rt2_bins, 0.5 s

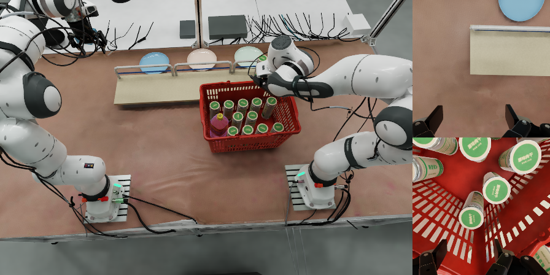R 394 -354 240, 13 -20 -97, 78 63 -3, 70. L 549 496 398, -9 0 -100, 1 -100 0, 89. Camera -293 11 1165, 44 -1 -90, -6 -100 -2

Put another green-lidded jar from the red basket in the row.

0 127 128 99 126 128 129 55 128 128 128 128 128 128 0
